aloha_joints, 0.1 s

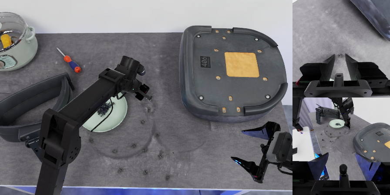R joints -30 70 53 -73 -55 -89, 228 -274 183, 42 71 -57, 86 -50 1, 87. L joints -27 137 113 -36 7 12, 509 31 39, 39 -33 -86, -65 -76 0, 34. Camera 11 -17 850, 49 3 -87, 2 -100 -2
[-0.464, 2.384, 1.973, -0.637, 0.130, 0.208, 0.38, -0.521, 1.216, 0.931, -1.273, -0.963, -1.556, 0.99]

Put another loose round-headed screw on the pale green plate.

[-0.468, 2.419, 1.962, -0.605, 0.129, 0.209, 0.39, -0.521, 1.216, 0.931, -1.273, -0.963, -1.556, 1.00]
